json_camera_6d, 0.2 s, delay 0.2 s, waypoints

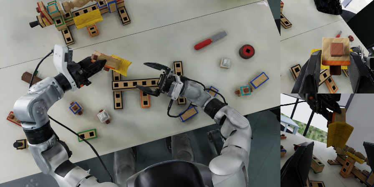R 8 -52 697, -91 -26 -31, 35 -90 -26, 64. L -113 -94 644, 72 -55 43, 66 36 -66, 31. Camera 834, 0 -17 -99
{"right": {"position": [0.008, -0.052, 0.697], "rotation": [0.216, 0.343, -0.914, 0.349, -0.902, -0.256], "gripper": 0.064}, "left": {"position": [-0.113, -0.094, 0.644], "rotation": [-0.206, -0.758, -0.619, 0.663, 0.357, -0.658], "gripper": 0.031}}

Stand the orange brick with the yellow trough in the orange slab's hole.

{"right": {"position": [0.007, -0.052, 0.697], "rotation": [0.218, 0.343, -0.914, 0.334, -0.906, -0.260], "gripper": 0.064}, "left": {"position": [-0.098, -0.079, 0.638], "rotation": [-0.288, -0.759, -0.584, 0.530, 0.382, -0.757], "gripper": 0.000}}
